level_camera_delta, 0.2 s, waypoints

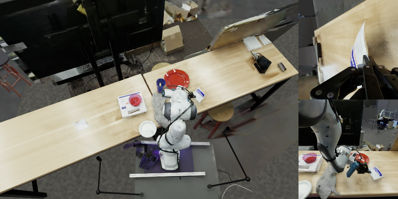R 433 1616 873, 89 43 15, -42 91 -7, 3. Camera 1686, 1 89 46, 100 -1 0

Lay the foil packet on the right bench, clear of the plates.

R495535507500498504497
